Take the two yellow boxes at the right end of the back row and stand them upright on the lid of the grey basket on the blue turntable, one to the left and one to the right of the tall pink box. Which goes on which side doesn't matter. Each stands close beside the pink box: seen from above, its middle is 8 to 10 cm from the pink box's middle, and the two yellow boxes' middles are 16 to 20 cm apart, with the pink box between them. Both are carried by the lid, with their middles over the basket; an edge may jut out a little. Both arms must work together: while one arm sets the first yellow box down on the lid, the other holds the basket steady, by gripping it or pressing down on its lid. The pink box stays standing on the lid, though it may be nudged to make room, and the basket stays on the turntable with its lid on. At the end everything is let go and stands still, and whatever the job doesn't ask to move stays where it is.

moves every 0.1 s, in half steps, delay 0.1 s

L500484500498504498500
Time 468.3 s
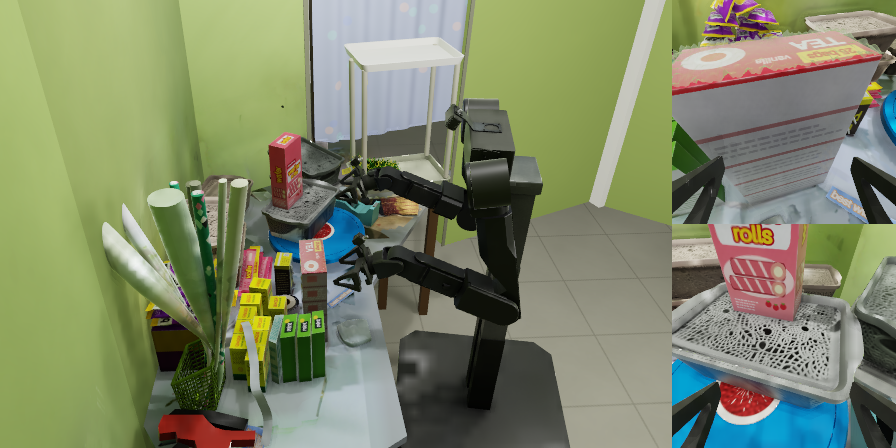C535 R499775706408537515516500599099e616786699 L497773590407535514516504599099e610783559

L498462502496506501500
R501498504 L496424503490512503495
L492392503486518504495
L482374503485522508493
L478376501481524509500
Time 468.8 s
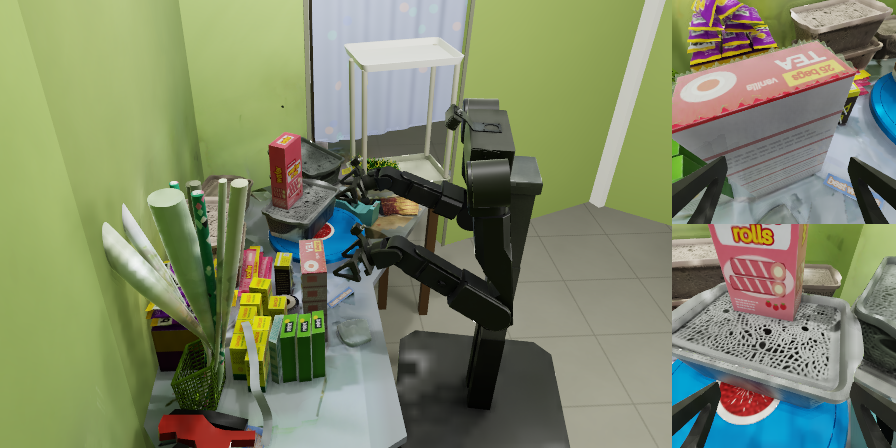C535 R499775706408537515516500599100e616786699 L498765591413544521528510596094e602782553

L460400502479526505495
L444418504479528505500
L430446508478526503495
L425472511475526498500
L449490509485516496500
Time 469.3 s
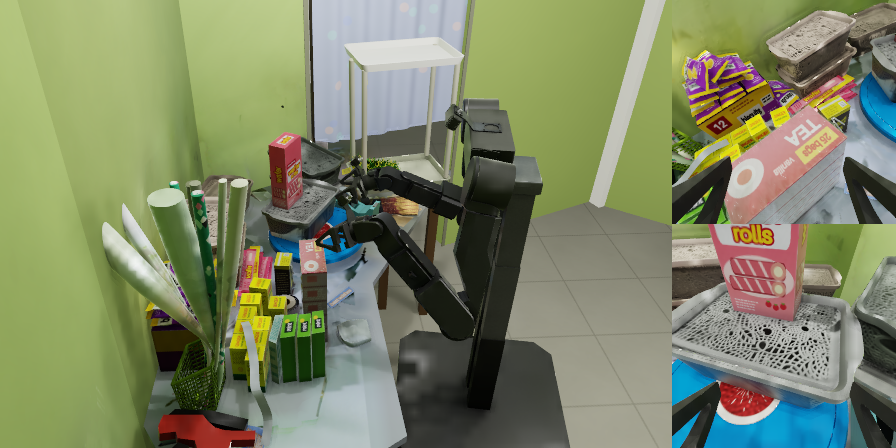C535 R499775706408537515516500599100e616786699 L487746593419548534550527582086e574773538

L446486506485514496500
L442488517483524492500e418434463
L447484508486516498500e430438464
L441484497482514499495
L443504514479524493495
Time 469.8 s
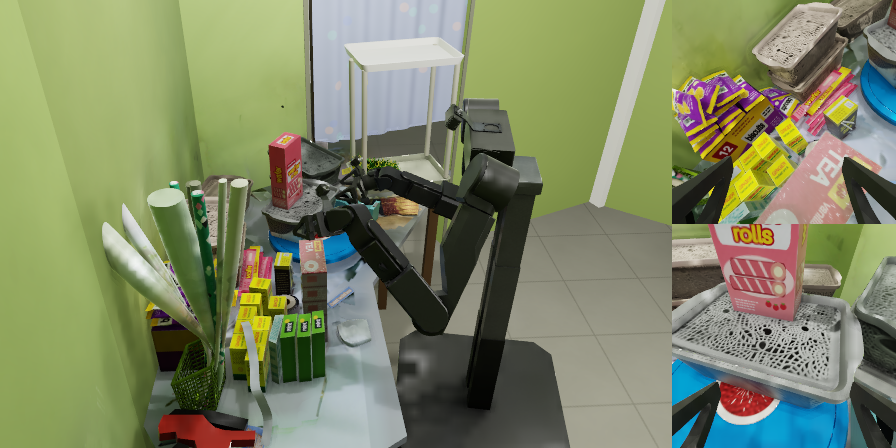C535 R499775706408537515516500599100e616786699 L474742595427555539564536568084e554759531

L421510514478526491500
L418508504479524495500
L428538504476524489500e437434499
L432548506478522489500e440440507
L451530497485512492500
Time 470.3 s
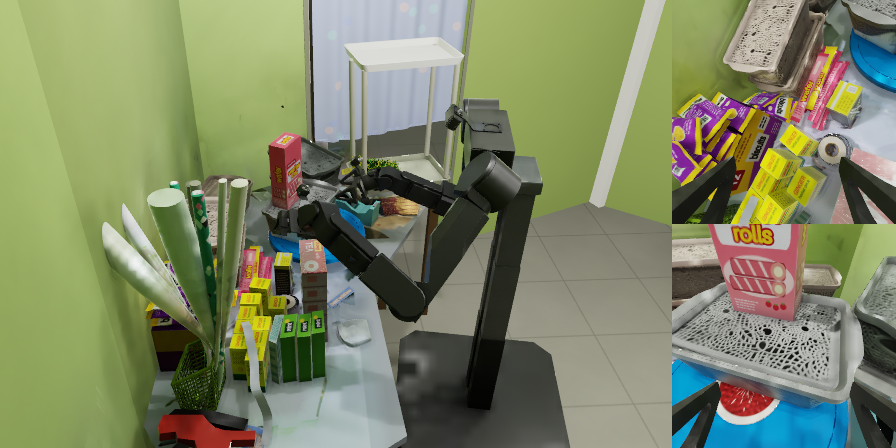C535 R499775706408537515516500599100e616786699 L460747600441567545580544540080e540746530

L451530497485512494500
L447540508481522495500
L452528505485512494500
L457532510487512494500
L463550526483524494500
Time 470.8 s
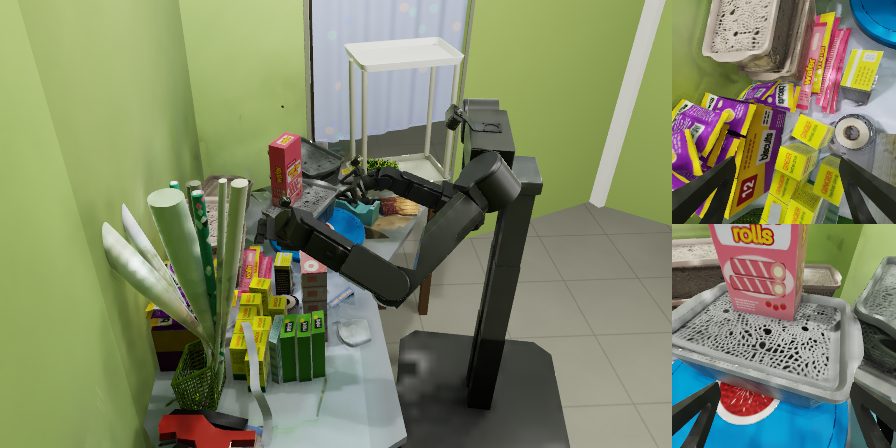C535 R499775706408537515516500599100e616786699 L448755596450576541587545522080e530736532

L465546525487516492500
L472544518489514494500
L480560515485518496500
L485562518487516494500
L491554524489514496500
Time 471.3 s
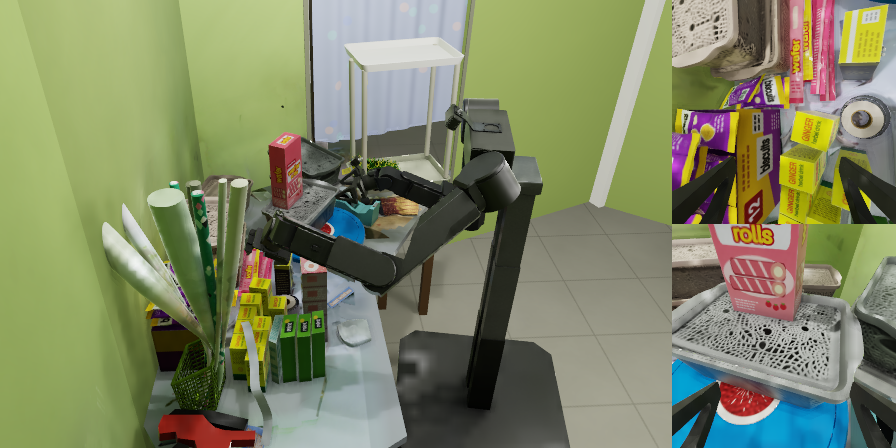C535 R499775706408537515516500599100e616786699 L442769598460583538590543501080e523731539

L493540519492512497500
L495532519493512497500
L492526517494510499500
L493520519494508501500
L495510521496506501500
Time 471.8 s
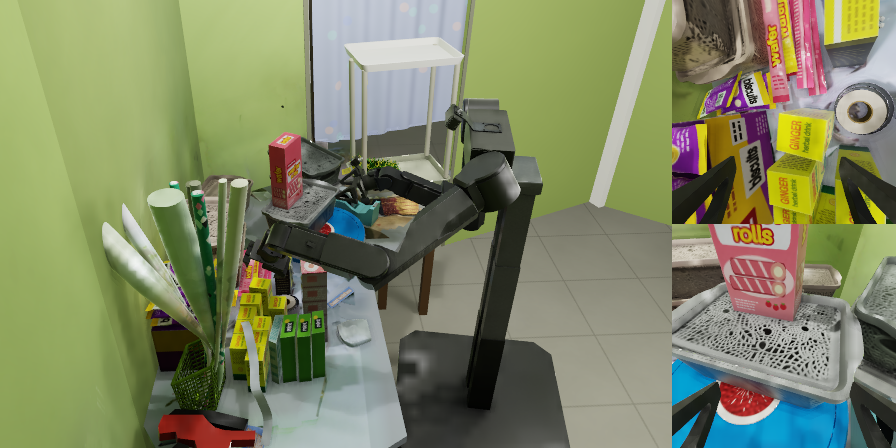C535 R499775706408537515516500599100e616786699 L442780598466587535591540490080e519728543

L497506521
L495504521498506500500
L495508519496506501500
L493508521496506501500
L495508521496508501500
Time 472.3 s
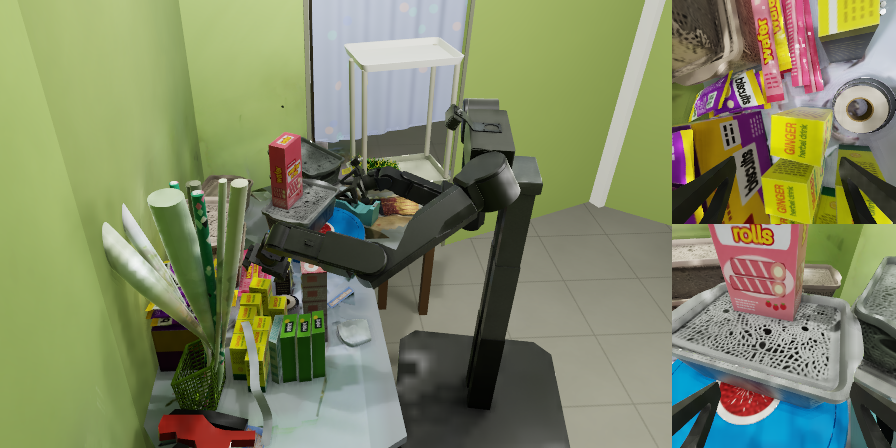C535 R499775706408537515516500599100e616786699 L441784598468588534592538487080e518728544

L495504519498506502500
L495496519
L496494517
L496494517
L496494517
L496494517
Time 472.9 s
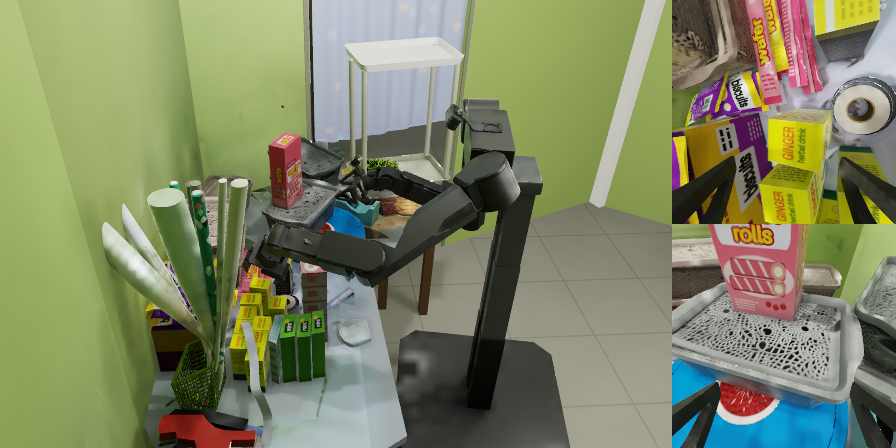C535 R499775706408537515516500599100e616786699 L441785599469589534591538485080e517727545

L496494517
L497494510
L499498504
hold
hold
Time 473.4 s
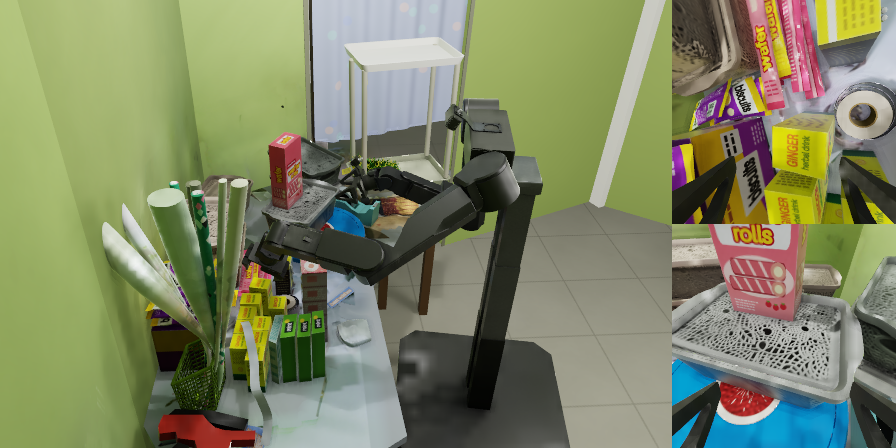C535 R499775706408537515516500599100e616786699 L441784601468588534591539484080e516727547

L498506502
L496510503
L497522505500500498507
L495528505498500498507
L496532503498500498505
L498530502
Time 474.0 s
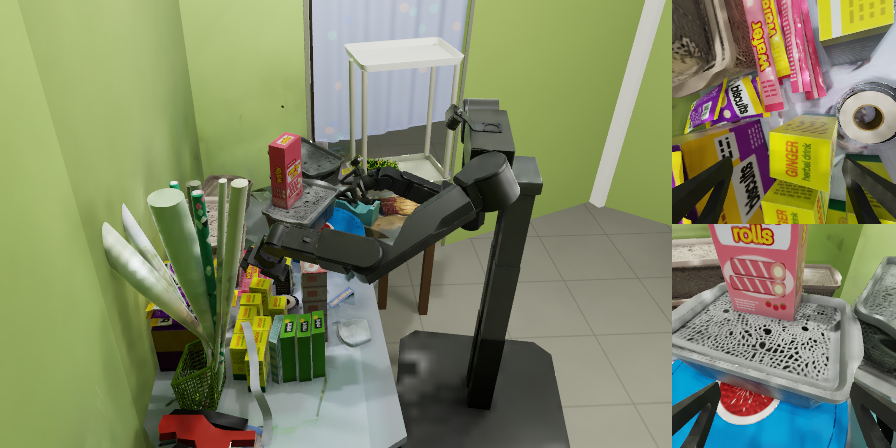C535 R499775706408537515516500599100e616786699 L440789602468589534591539483086e515727549

L500530498
L503536495
L506540497
L506538499
L508542499
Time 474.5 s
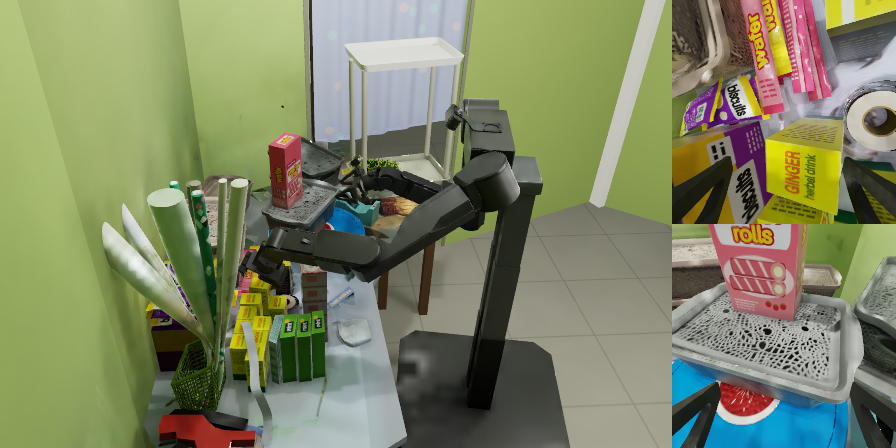C535 R499775706408537515516500599100e616786699 L438793602467588534590540483086e515727551

L510546499
L512544496
L512536496
L510524497500500498488
L510518499500500498488
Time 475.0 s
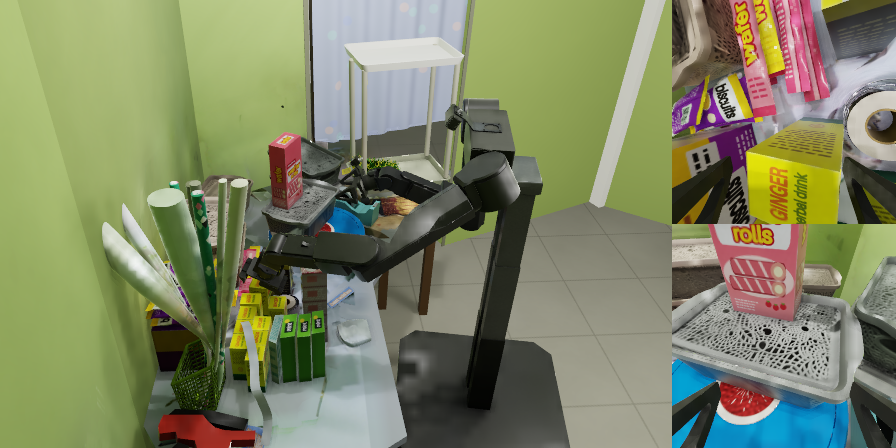C535 R499775706408537515516500599100e616786699 L438799602467588534590540483084e514728553

L512516498500500498460
L514514498499500496468
L514514498501500496475
L512514496502498498475
L512506498502498498475
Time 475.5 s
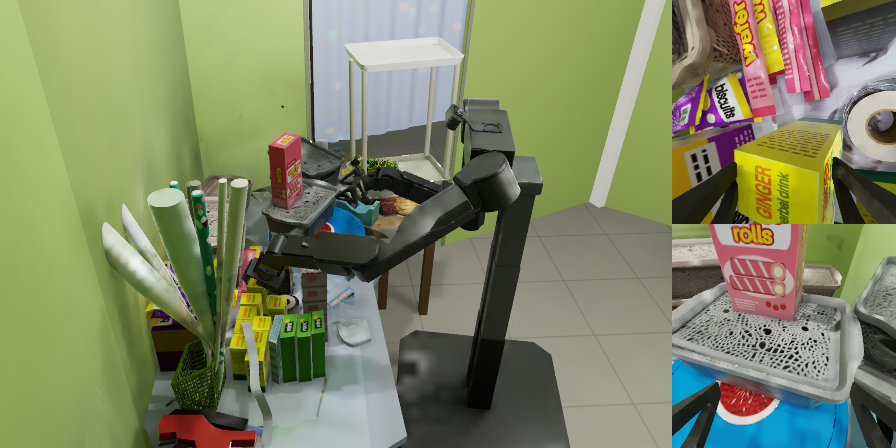C535 R499775706408537515516500599100e616786699 L438799602467588534590540483067e514729553

L512498496
L512478498
L510456503
L501428506
L498414498504500501490
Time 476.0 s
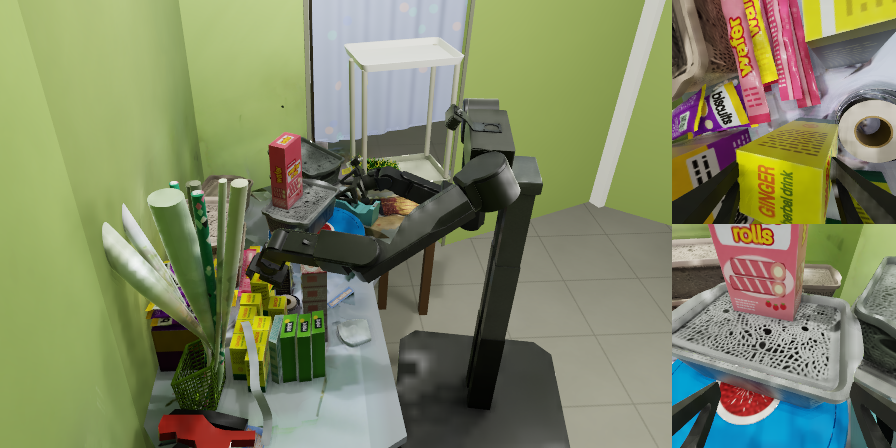C535 R499775706408537515516500599100e616786699 L441796605470590532591537482065e514728553

L492394499505502503490
L487374506507502507490
L487374508507502507490
L493386505505502505490
L494414501505502505490
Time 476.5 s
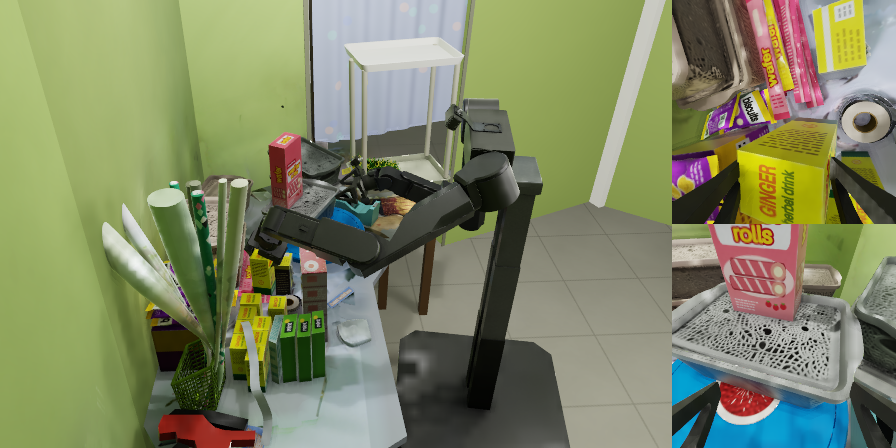C535 R499775706408537515516500599100e616786699 L442774607472590533591536479064e514723550

L492434501505502505490
L495462497
L495478495
L497486496
L497488496
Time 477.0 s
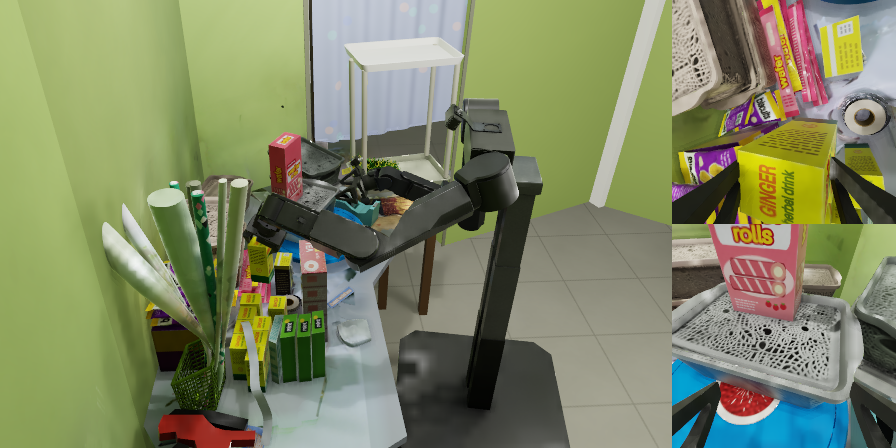C535 R499775706408537515516500599100e616786699 L441765607471590533590537478064e513720549

L497486496
L499488494
L499490494
L499494492
L499496494
hold
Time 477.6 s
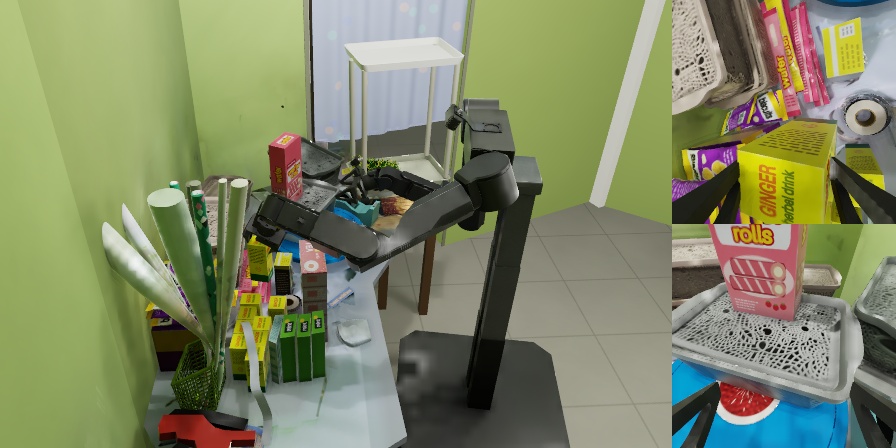C535 R499775706408537515516500599100e615786699 L441764607470589535590538479064e513719549

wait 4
R494502503499502494490 L502492514
R489502508496502488490 L504484528502502500490
R480496513495504482471 L508476555502508502490
R471490520495506480477 L510470571500510502490
R474492516496504486488 L511474577502510502490e483478533
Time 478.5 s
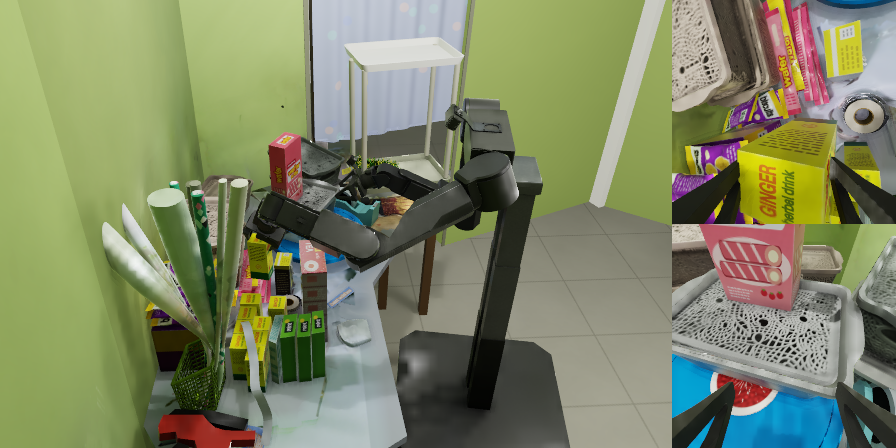C535 R498776707413547516518500598070e611786700 L441761608470589533590538479064e513719549

R478500515498504484472 L514476585504512501490e481476535
R480510517497506476472 L516488566494510501490
R473502522495506477483 L520492582498510498490
R476492516498504488500 L518500570498510498490
R480498517499504490478 L516496566498510500490
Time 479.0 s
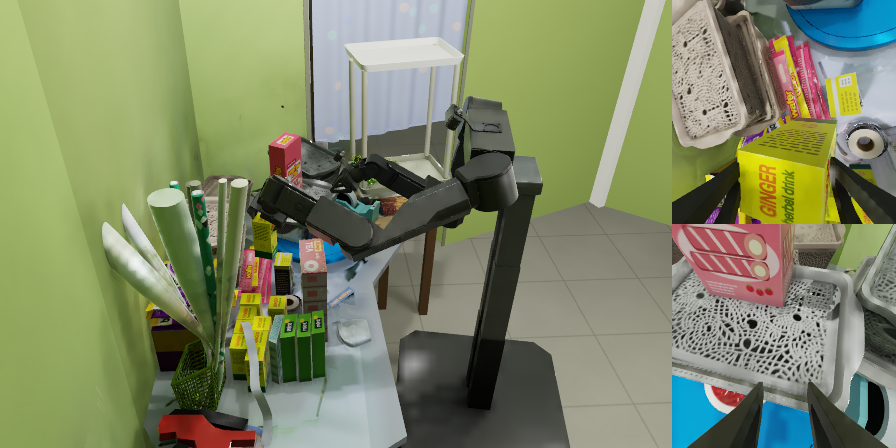C535 R493776710423562516521501598034e599785702 L444754625472588538588539475064e509716556

R484512516497504482477 L516494566498508500490e485480539
R481514521497504480488 L520492584500510500490e485476549
R479498519501504490500 L518496568496510501490
R483504519501504492496 L518498566498510500490
R486520516499502490495 L518500568496508499490
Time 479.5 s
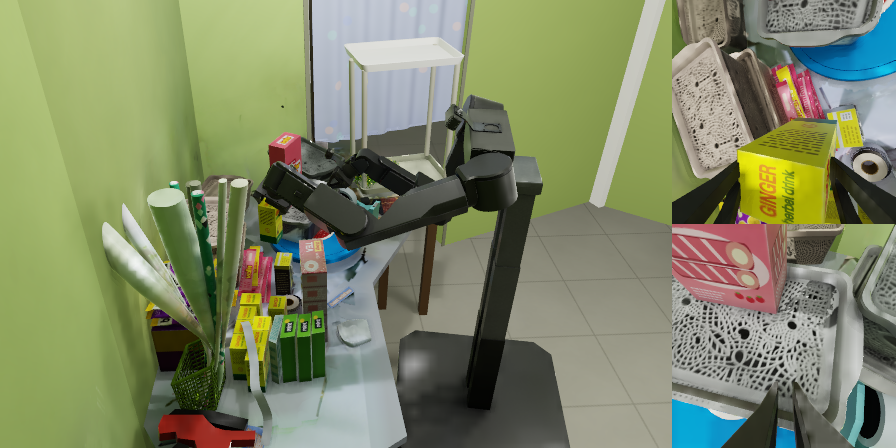C535 R489777712431570516524501597009e590783703 L447751638473587541586540470064e507713565

R480522517499502490500 L520496584496510501490
R480520517501502494500 L520496596500510500490
R482522513 L515502589498508500490
R485526510 L511508577496506499490
R491524509 L509512577496506499490
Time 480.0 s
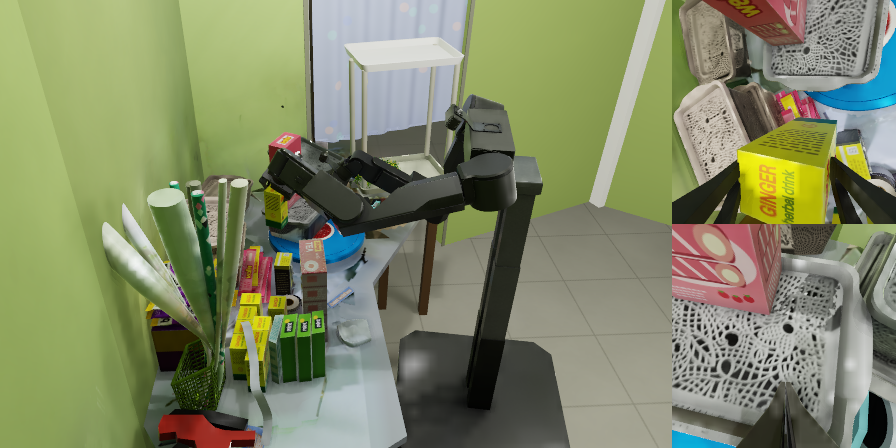C535 R485781714434574516525501597001e587782704 L450749656476587543584541465064e505710577

R493520507 L503514578496506501490e497468577
R495516507 L504514572496504501490
R499516506 L502516558492504501490
R501514504 L503518548494502499490
R503514504 L502516540494500499490
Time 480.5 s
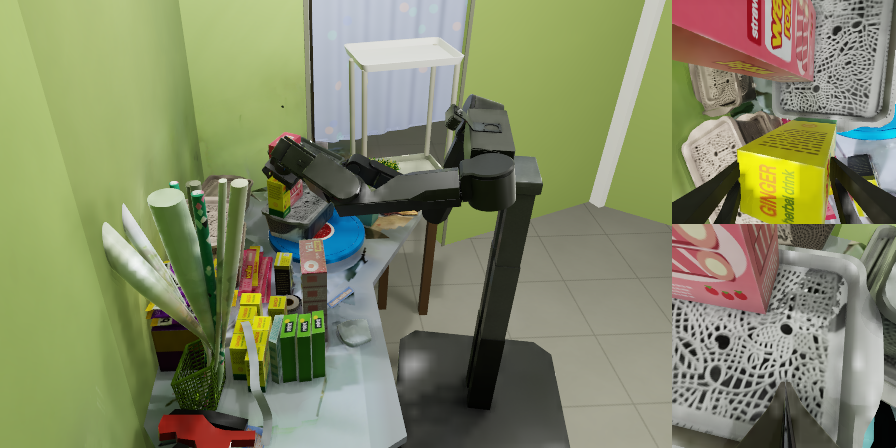C535 R484785715434574517525501597001e587782704 L451750672478587544583541461064e504705591

R503514504 L503514534
R503512504 L502512526494502501490
R505512503 L501510522
R505514503 L501508522
R507516503 L503510522
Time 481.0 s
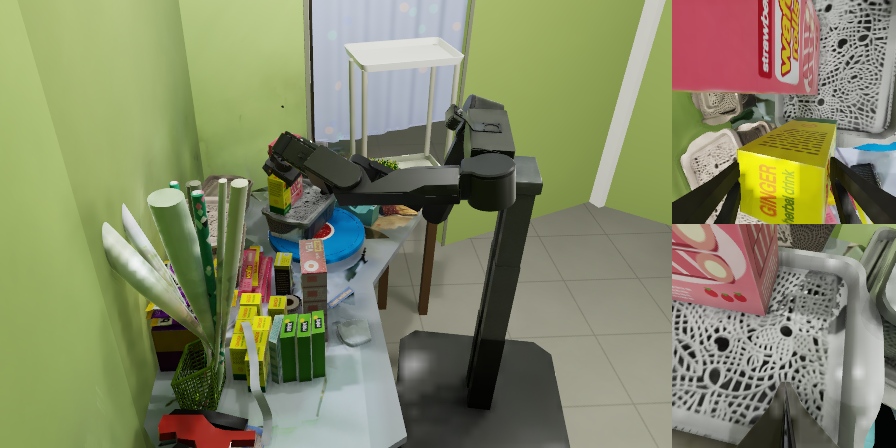C535 R484785715434573517525501597001e587782704 L451751678479587544583540461064e505702599

R506518501 L505512521
R508518503 L505510520496502503490
R506516501 L502508516
R508518501 L503506510
R508518501 L503506506
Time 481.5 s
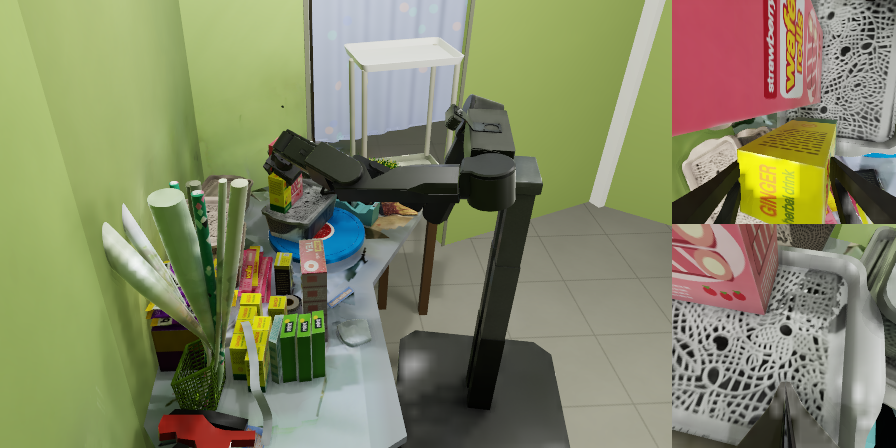C535 R484785715434573517525501597001e588782704 L451751681479587544583540461064e505700602

R508518501e505498509 L505506509e502488514
R508518501 L505506509e502488514
R508518503501500494500 L500506502494502503490
R508518503 L501504504
R507518503 L505504505
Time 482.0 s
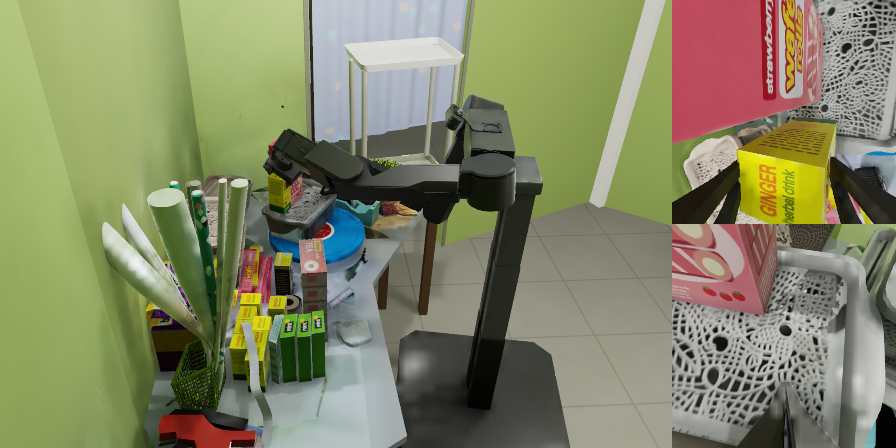C535 R484785715433573517526501597001e588782705 L451752681478588543582540460064e505699603

R507516503 L505502507
R506516501 L503502504
R507516503
R506516501
R506516501
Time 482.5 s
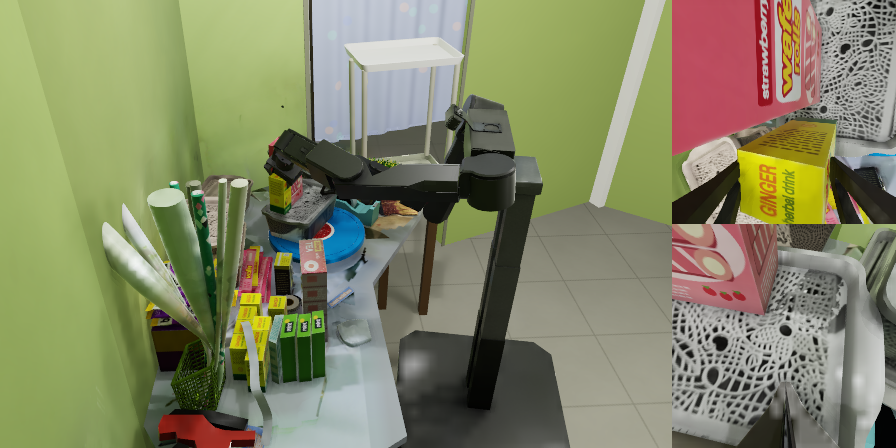C535 R484785715433573517525500597001e588782705 L451752681478588542582540459064e506699604

R506516501
R506514501
R506514501
R506514501
R506514501
R506514501
R506514501 L503502504
R506514501 L507504507500500498490
R506514501 L514508516497500496490
R506514501 L520512523
R506514501 L520516525499500496490
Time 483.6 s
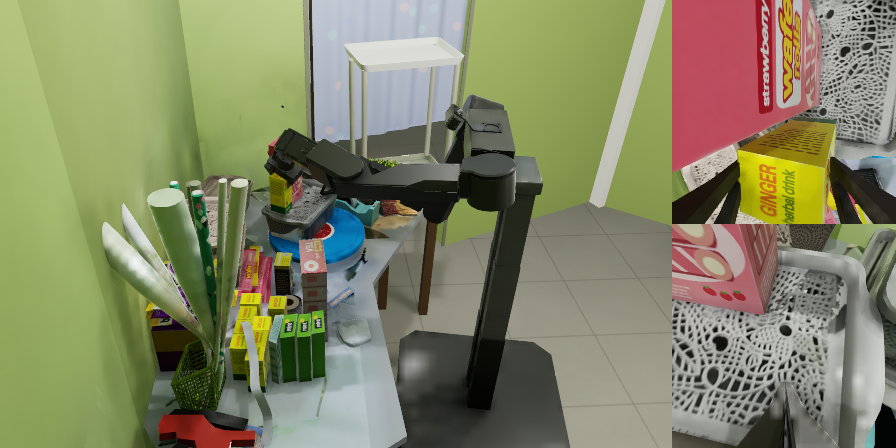C535 R484785715433573517525500597001e588782705 L452753683478588541582539459064e506699605

R506514501 L517522518
R506514501 L509530507
R506514501 L507534503
R506514501 L506542501
R506514501 L506544499
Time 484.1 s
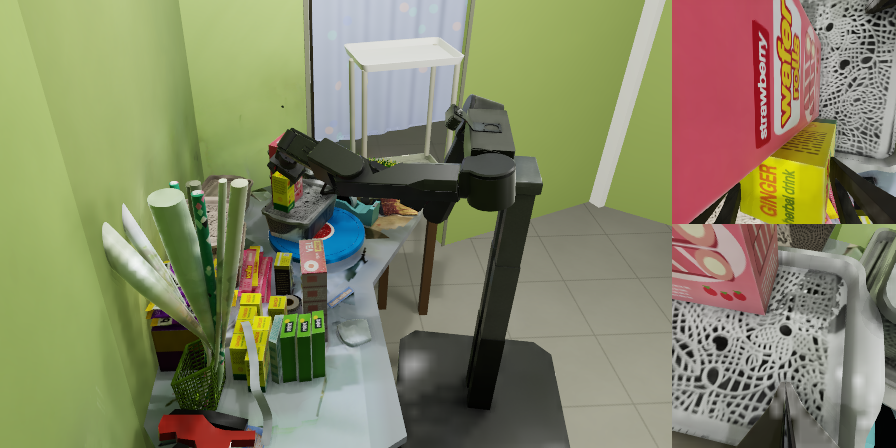C535 R484785715433573517525500597001e588782705 L453754686478588542583540460064e507700608

R506514501 L506536499
R506514501 L506528499
R506514501 L506522499498500498537
R506514501 L506518499498500498537
R506514501 L506518499498500498530
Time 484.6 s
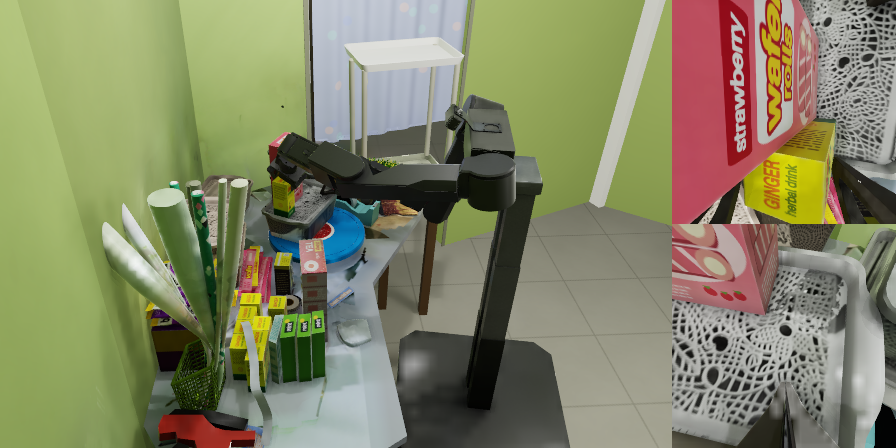C535 R484785715433573517525500597001e588782705 L453758686479588542583539460079e507701608

R506514501 L506518499498500498510
R506514501 L506518497
R506514501 L504516497
R506514501 L502508500
R506514501 L498492498
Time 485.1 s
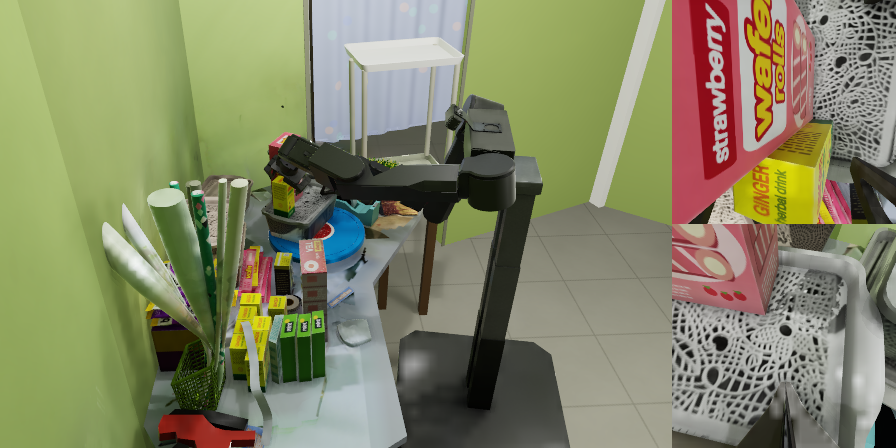C535 R484785715433573517525500597001e588782705 L454760686479589541583538460098e507702609

R506514501 L496480499
R506514501 L489460494
R506514501 L482446488
R506514501 L473428470
R506514501 L473426453
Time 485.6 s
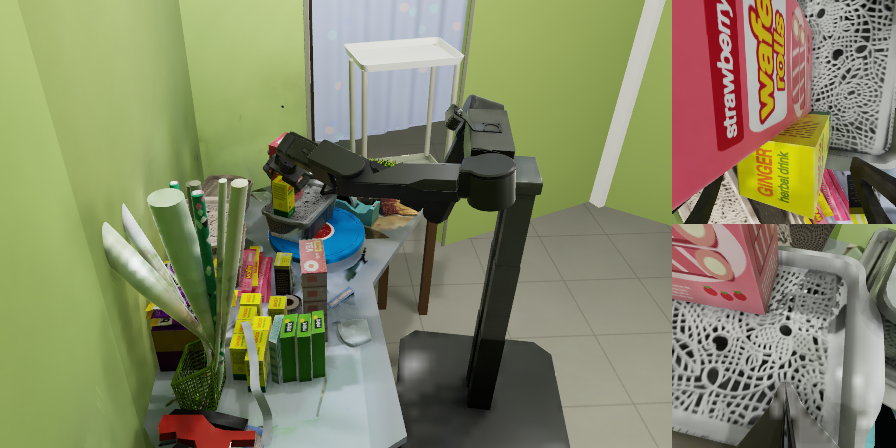C535 R484785715433573517525500597001e588782705 L453756684480590539583536458098e507700607

R506514501 L478450434504496501495
R506514501 L473466413504490501495
R506514501 L481476424506494499500e486506417
R506514501 L494498434504496497495e491512426
R506514501 L496506428498494500495
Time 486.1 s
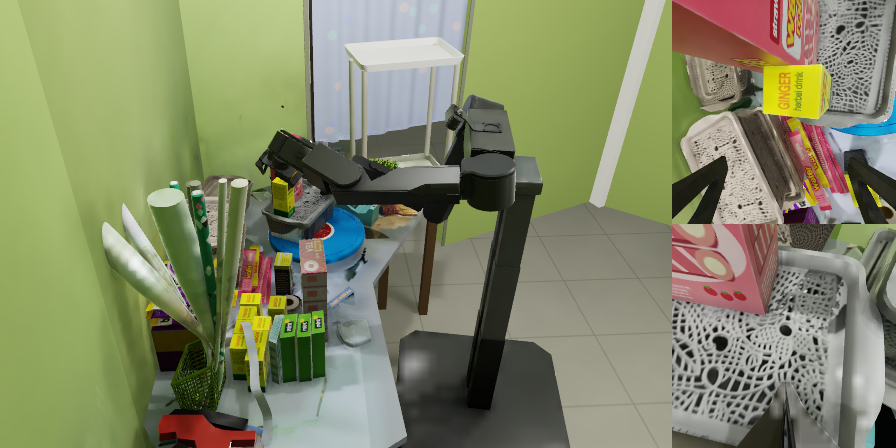C535 R484785715433573517525500597001e588782705 L449746670479589540585537463093e504698593

R506514501 L494510418502494498500
R506514501 L493510438502494498500
R506514501 L492506445502492498500
R506514501 L496506444504494497500
R506514501 L496514428504492497500
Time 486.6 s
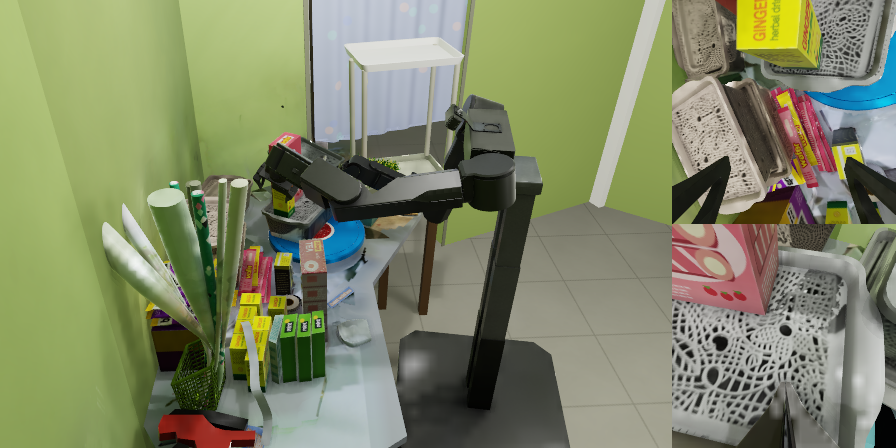C535 R484785715433573517525500597001e588782705 L448750656478590537587535466089e503703581

R506514501 L490514433502490498500
R506514501 L491512437504492497500
R506514501 L493508440504492499500
R506514501 L494512428504490499500
R506514501 L493510438502492498500
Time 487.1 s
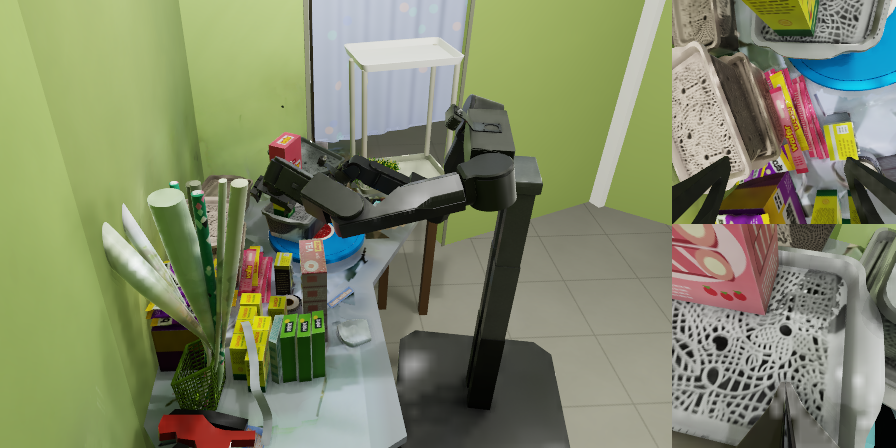C535 R484785715433573517525500597001e588782705 L447755642477591535590534472089e505707570

R506514501 L494510442502492498494
R506514501 L493506440504492497494
R506514501 L496514428504490497500
R506514501 L492514428502488498500
R506514501 L495512436502490498500
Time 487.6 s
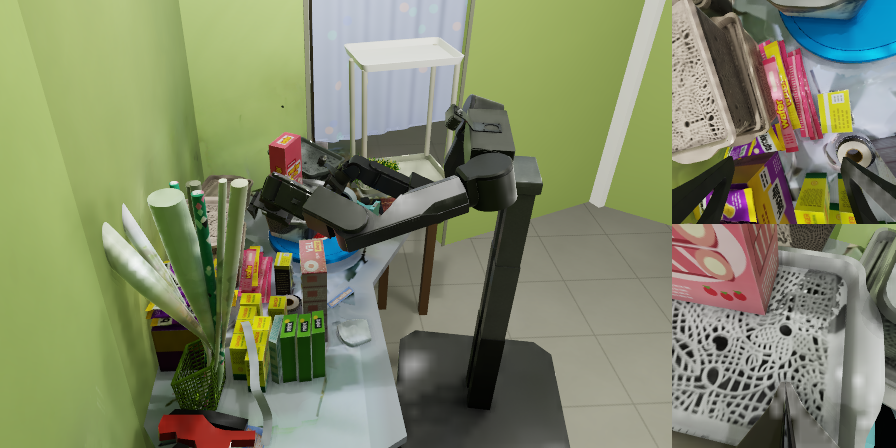C535 R484785715433573517525500597001e588782705 L445759627476591533592532479083e507710560

R506514501 L495510440504492497500
R506514501 L493514426504490497500
R506514501 L490512433502490500500
R506514501 L488518433500490500500
R506514501 L487522439500492500500
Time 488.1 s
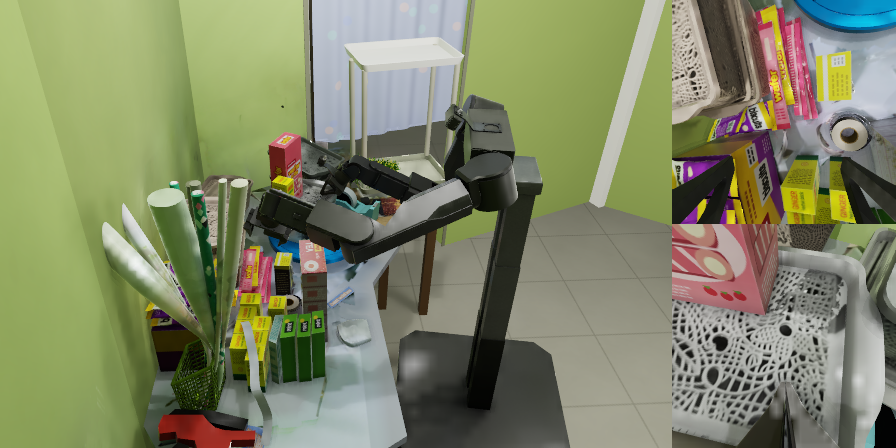C535 R484785715433573517525500597001e588782705 L444764614476592532594530485083e510712551

R506514501 L483526428500490498500
R506514501 L480536418499486496500
R506514501 L476542417499486496500
R506514501 L481544422499488496500
R506514501 L483542424497488496500
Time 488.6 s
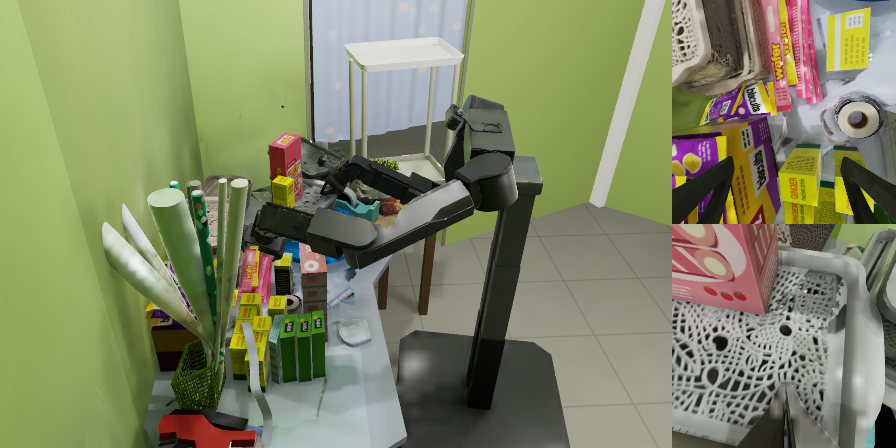C535 R484785715433573517525500597001e588782705 L440771603474591532595530490083e512713548

R506514501 L486540429495490497500
R506514501 L487534439497490496500
R506514501 L489526449498490498500
R506514501 L492518457498492498500
R506514501 L495514464
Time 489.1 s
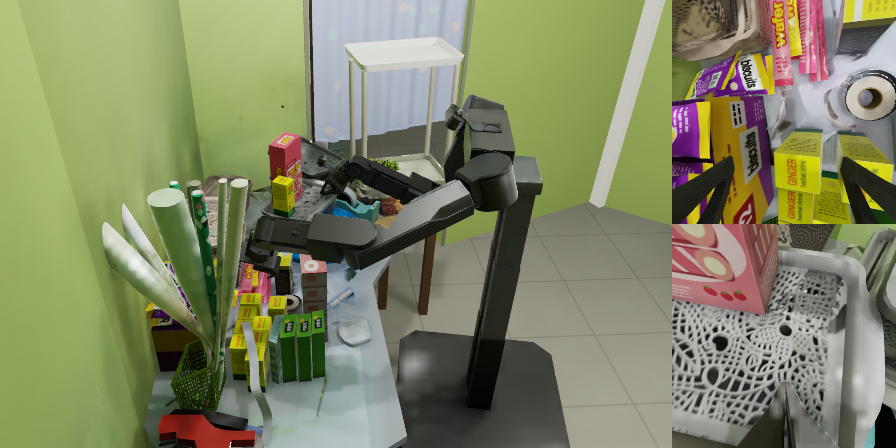C535 R484785715433573517525500597001e588782705 L436778593474592531596528496083e512712548

R506514501 L495512466
R506514501 L494508471
R506514501 L492506475498496500500
R506514501 L492506473
R506514501 L494506475
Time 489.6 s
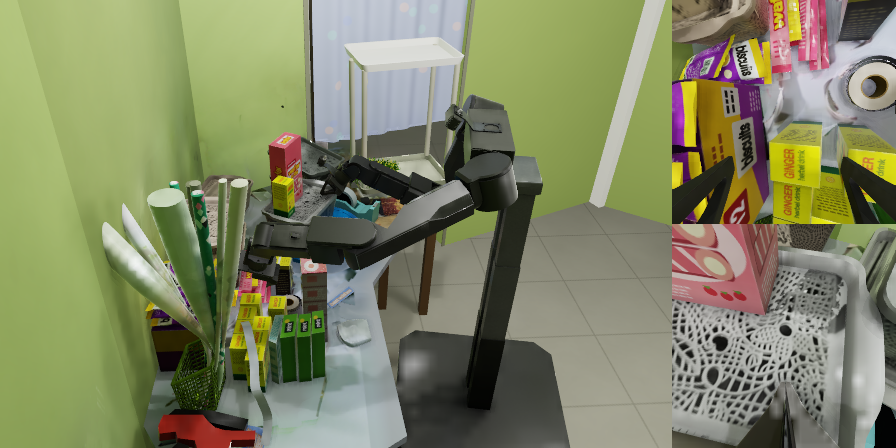C535 R484785715433573517525500597001e588782705 L436782588475592530596527497083e511712548

R506514501 L495502479
R506514501 L495498482
R506514501 L496498484
R506514501 L496496488
R506514501 L498496486
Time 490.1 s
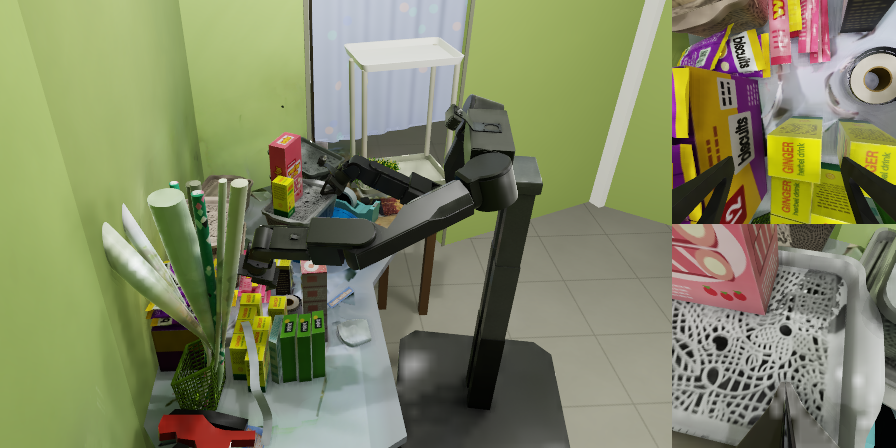C535 R484785715433573517525500597001e588782705 L436784586475592529596526498083e511712549

R506514501 L498494486
R506514501 L497494490
R506514501 L498494498
R506514501 L497494496
R506514501 L498494498
R506514501 L498494500
R506514501 L498496500
R506514501
R506514501
R506514501
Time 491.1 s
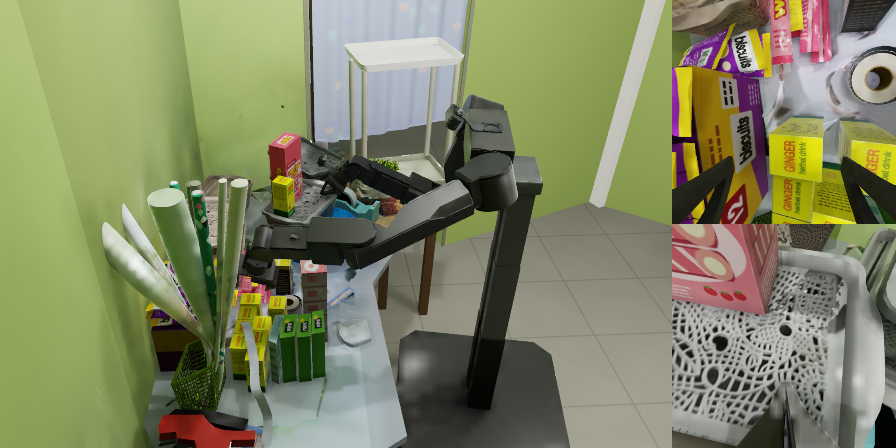C535 R484785715433573517525500597001e588782705 L435783586475592529596527498083e511712549

R506514501
R506514501 L500508498
R506514501 L497514494
R506514501 L497526490
R506514501 L494536487498496498500
R506514501 L497540490
R506514501 L501544504
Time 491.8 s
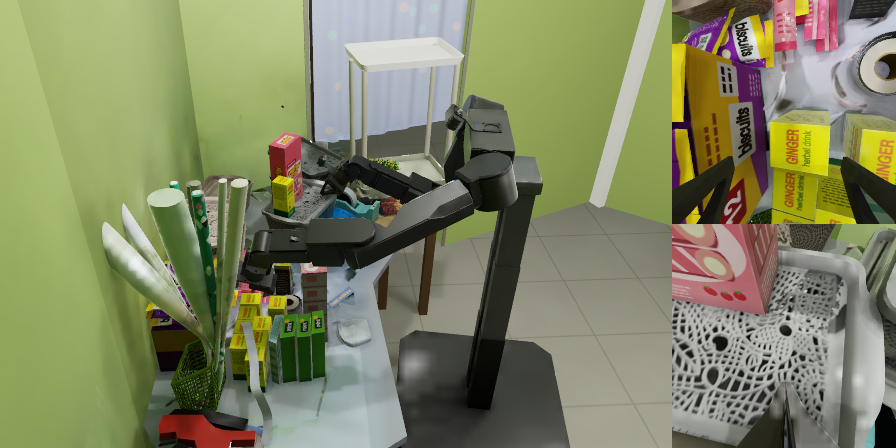C535 R484785715433573517525500597001e588782705 L434787582473592529596528500083e511712550

R506514501 L503544510
R506514501 L503544506
R506514501 L507548503
R506514501 L508554503
R506514501 L508554503497500496495
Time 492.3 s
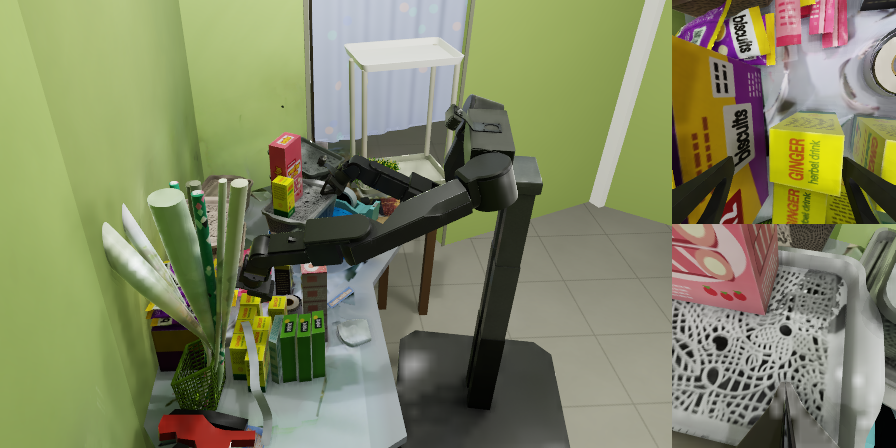C535 R484785715433573517525500597001e588782705 L432792582472592529596529500083e509713556

R506514501 L508552503497500496495
R506514501 L508544503
R506514501 L510538501
R506514501 L512528502497500496493
R506514501 L516522502497500496493
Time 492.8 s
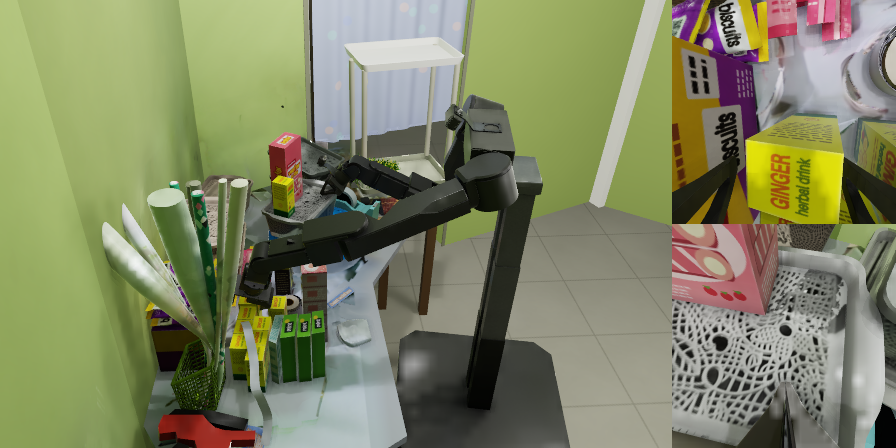C535 R484785715433573517525500597001e588782705 L432799582473592529596529500077e507715562

R506514501 L517518506498500498466
R506514501 L518514515504502497470
R506514501 L516512510506502497479
R506514501 L511512504504500497481
R506514501 L511504504504500497481
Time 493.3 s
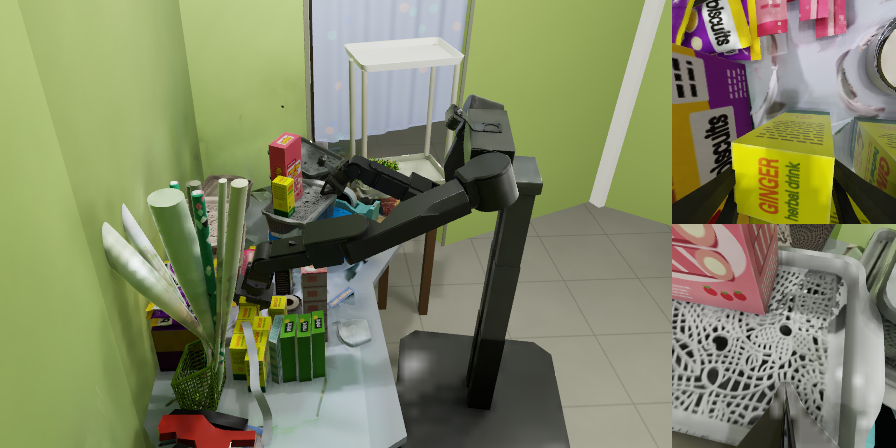C535 R484785715433573517525500597001e588782705 L433800583473593526596528498062e508716560

R506514501 L511494504504500497481
R506514501 L507472505
R506514501 L501450506
R506514501 L497428508
R506514501 L496412511505502503490
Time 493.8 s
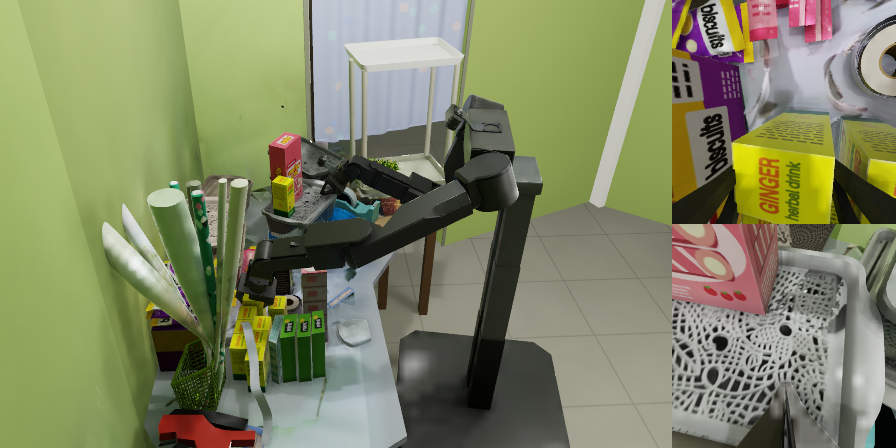C535 R484785715433573517525500597001e588782705 L437797583477594526597524498062e510716555

R506514501 L488388516505502507490
R506514501 L489376520505502507490
R506514501 L491380522505504505490
R506514501 L493388519505504505490
R506514501 L492414513503502506490e504482485
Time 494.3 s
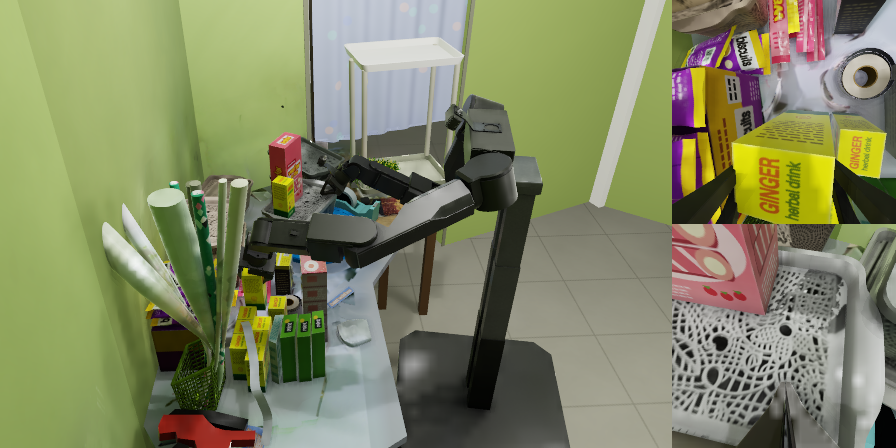C535 R484785715433573517525500597001e588782705 L437774586477594527597524498061e512710546

R506514501 L493436507503500506490
R506514501 L494466503
R506514501 L497480505
R506514501 L496486499
R506514501 L494486499
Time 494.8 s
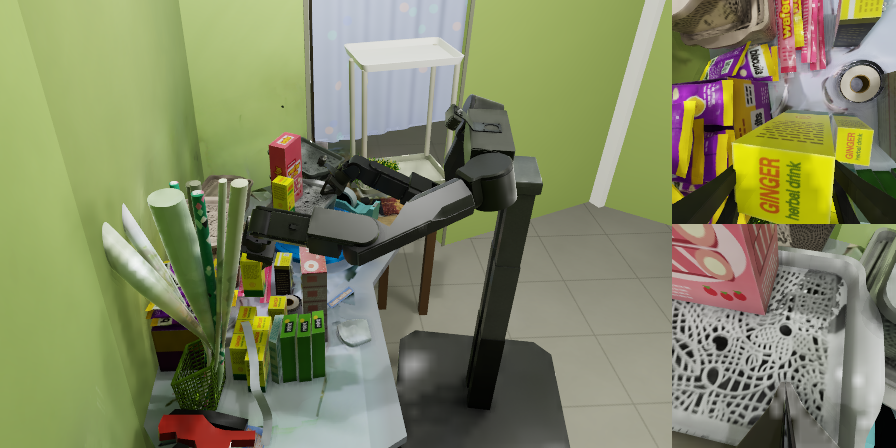C535 R484785715433573517525500597001e588782705 L437766587476593527597525497061e512708545

R506514501 L494486499
R506514501 L495486497
R506514501 L495488497
R506514501 L498494498
R506514501
R506514501
R506514501
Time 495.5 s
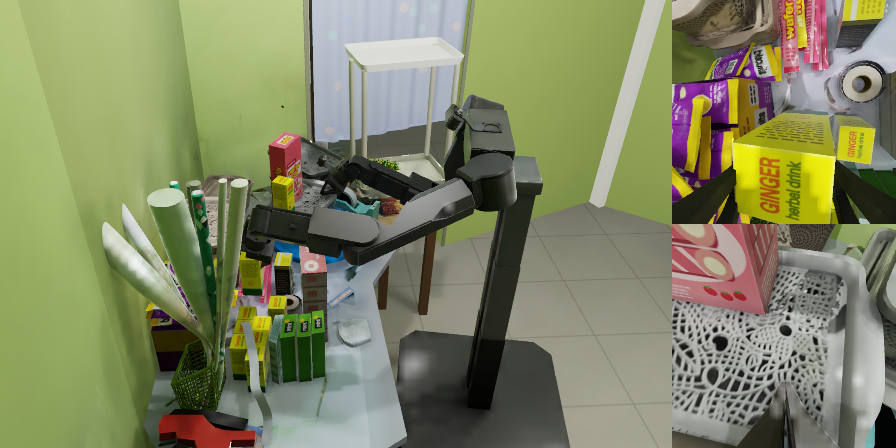C535 R484785715433573517525500597001e588782705 L436764587475593528596526498061e512707544

R506514501
R506514501
R506514501 L504492514
R506514501 L510486527
R506514501 L518480552502504500490
R506514501 L526482567502506500490
R506514501 L523488561502506500490
R506514501 L529500562502506498490
